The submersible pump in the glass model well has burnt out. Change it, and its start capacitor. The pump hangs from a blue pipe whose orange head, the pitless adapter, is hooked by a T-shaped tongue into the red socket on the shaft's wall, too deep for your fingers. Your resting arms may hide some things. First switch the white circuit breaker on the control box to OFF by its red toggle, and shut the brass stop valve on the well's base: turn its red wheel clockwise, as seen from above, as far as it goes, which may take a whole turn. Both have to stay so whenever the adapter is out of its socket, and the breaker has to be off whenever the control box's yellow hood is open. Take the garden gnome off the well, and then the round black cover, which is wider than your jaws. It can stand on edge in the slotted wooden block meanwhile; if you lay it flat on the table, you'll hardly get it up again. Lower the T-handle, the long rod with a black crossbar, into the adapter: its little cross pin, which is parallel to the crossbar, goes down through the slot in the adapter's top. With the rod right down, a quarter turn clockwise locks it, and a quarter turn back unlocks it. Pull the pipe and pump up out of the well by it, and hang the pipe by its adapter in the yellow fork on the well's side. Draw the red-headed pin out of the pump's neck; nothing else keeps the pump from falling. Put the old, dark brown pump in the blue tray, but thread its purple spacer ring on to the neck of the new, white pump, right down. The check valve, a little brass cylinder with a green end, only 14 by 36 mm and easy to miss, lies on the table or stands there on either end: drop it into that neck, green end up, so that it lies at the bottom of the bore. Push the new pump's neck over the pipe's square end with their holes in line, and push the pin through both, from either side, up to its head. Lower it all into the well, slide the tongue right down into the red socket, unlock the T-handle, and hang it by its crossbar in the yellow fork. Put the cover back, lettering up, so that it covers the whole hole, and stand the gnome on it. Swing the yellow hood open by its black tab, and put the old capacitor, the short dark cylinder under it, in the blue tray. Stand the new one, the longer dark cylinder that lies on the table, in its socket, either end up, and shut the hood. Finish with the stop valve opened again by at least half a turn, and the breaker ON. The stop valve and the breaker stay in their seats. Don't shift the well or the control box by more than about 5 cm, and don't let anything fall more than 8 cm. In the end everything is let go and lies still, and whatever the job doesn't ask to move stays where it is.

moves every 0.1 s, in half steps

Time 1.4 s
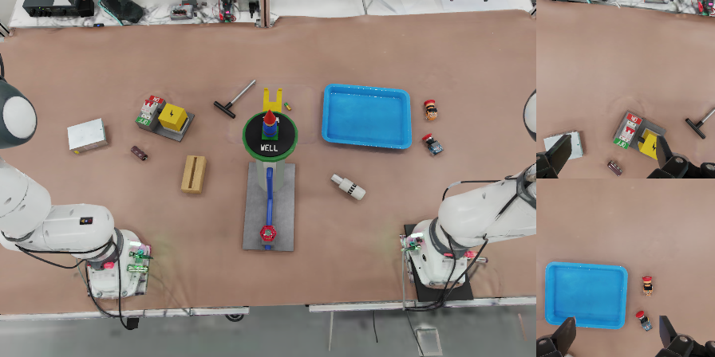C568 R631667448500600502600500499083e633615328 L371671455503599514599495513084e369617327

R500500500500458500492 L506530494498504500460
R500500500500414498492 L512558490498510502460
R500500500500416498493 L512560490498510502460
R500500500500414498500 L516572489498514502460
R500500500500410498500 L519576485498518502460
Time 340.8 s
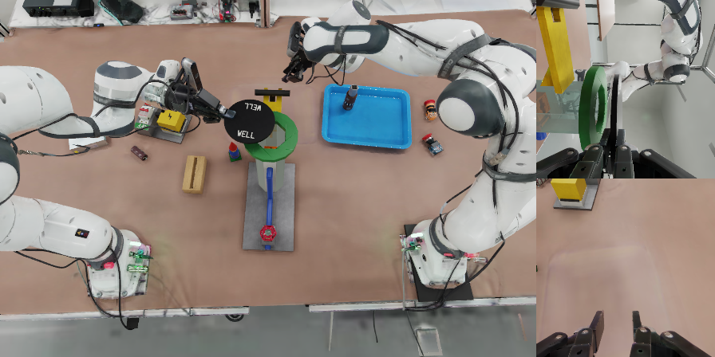C568 R510739443447585506512500599030e604632351 L475683368593501464502400503006e374612304

R502498504 L518506503506500494494
R502496502 L520508503506498494494
R504494500 L520510503506500494494
R504496500 L520510503504500496494
R504496500 L518510503504500496494
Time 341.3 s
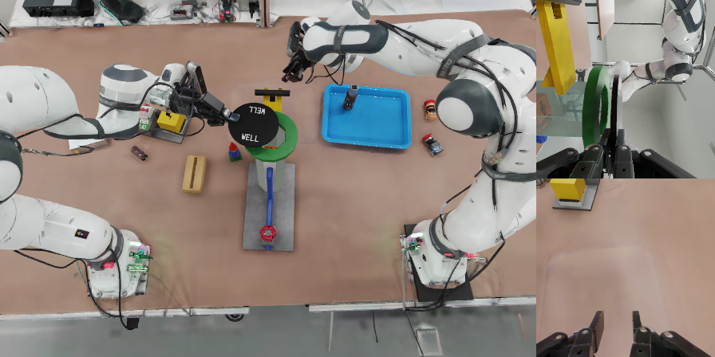C568 R510739444447584506512500599030e603633352 L478685367593501463502400503006e375612306

R504496500 L518510505504498496494
R504496500 L514504507506498494494
R504496500 L510500506506498494494
R504498500 L508498506506498494494
R504498498 L506496508504498496494
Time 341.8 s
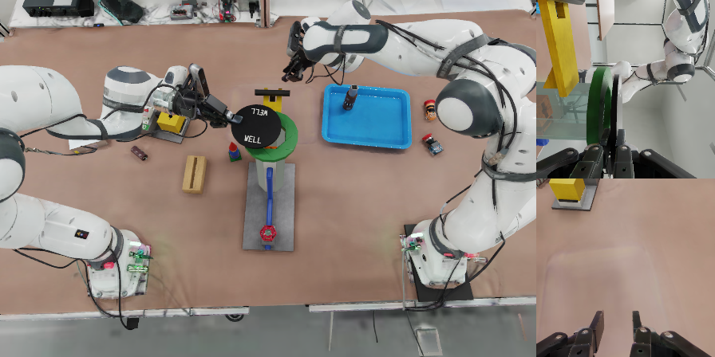C568 R510739444447584506512500599030e603633352 L479687366593501464502400502006e375612307

R504498498 L506496506504500496494
R502498498 L506496506504500496494
R504498498 L506496506504500496494
R502496496 L506494506504500496494
R502496496 L506494506504500496494
R502498496 L504494508504500496494
R504496498 L504494508504498496494
R504496498 L504494508504498496494
R504496498 L504494508
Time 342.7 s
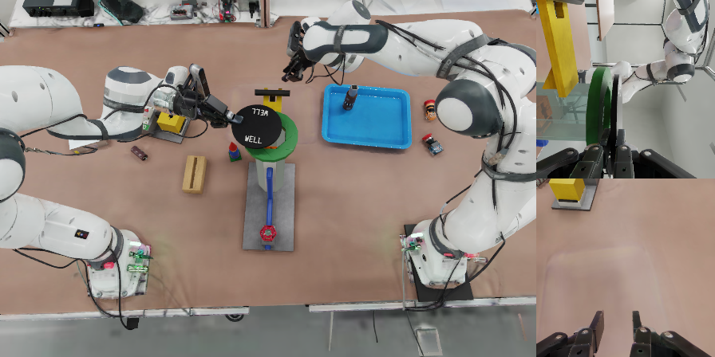C568 R510739444447584506512500599030e603633351 L479687366593501464502400502006e376612307

R504498498 L502496508
R502496496 L502496508
R502496496 L502496506
R502498496 L502496506
R502498496 L500504506
R504498498 L500510504
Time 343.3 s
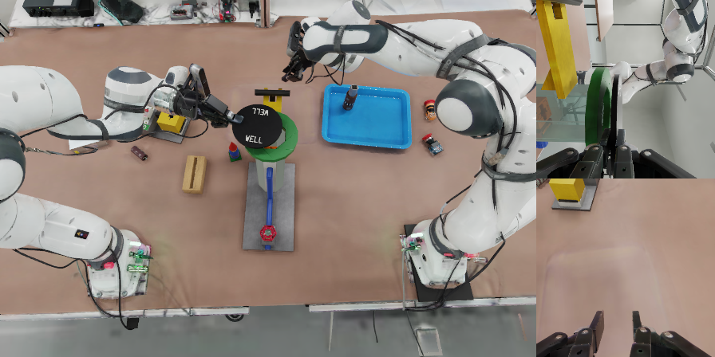C568 R510739444447584506512500599030e603633351 L480687366593501464501400501006e376612307

R504498498 L498514504
R504498498 L498518502
R502496496 L498520502502502498494
R502496496 L496520500
R502496496 L496514500
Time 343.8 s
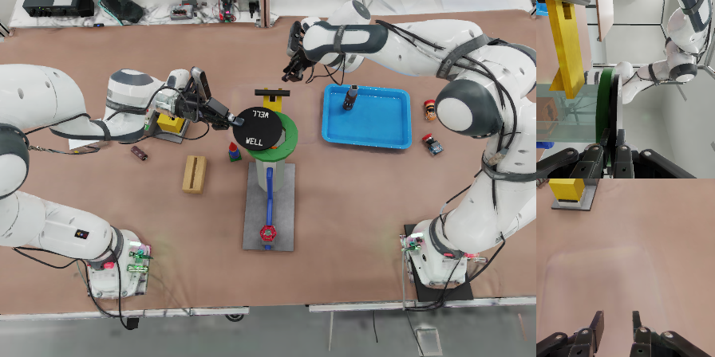C568 R510739444447584506512500599030e603633351 L480690366593500464501400501006e376613309

R502496496 L496508500
R504496496 L496502500
R504498496
R504498496 L496498502
R502498496 L496498502
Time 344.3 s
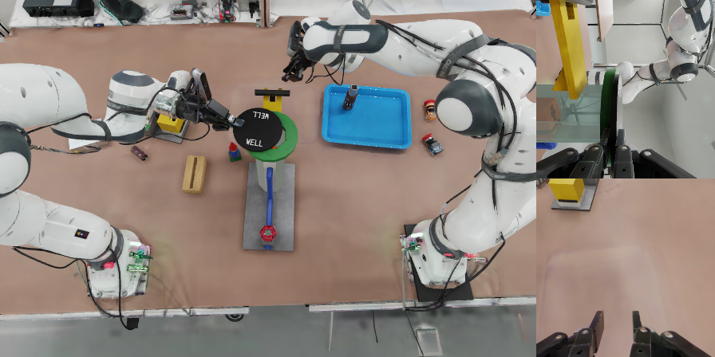C568 R510739444447584506512500599030e603633351 L480691366593500464501400500006e377613310

R502498496 L496498502
R502498496 L496498500
R504498496
R504498496
R504498496
R504498496
R502498496
R502498496
R502498496
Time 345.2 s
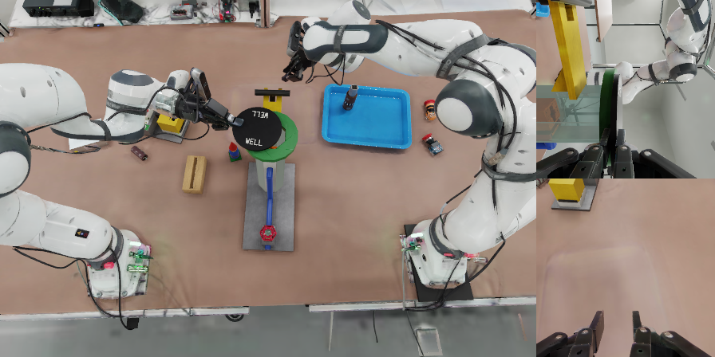C568 R510739444447584507512500599030e603633351 L479690367593500464500400500006e377613310

R502498496
R502498496
R502498496
R504498496
R504498496
R504498496
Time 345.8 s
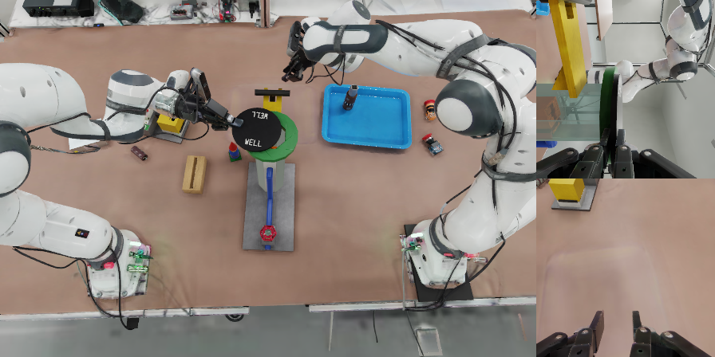C568 R510739444447584506512500599030e603633351 L479691366593500463500400500006e377613310

R504498496 L502500502500500500520
R502498496 L502500502498500500520
R502498496 L500500500498500500520
R502498496 L500504502498498500508
R504500496 L500508502
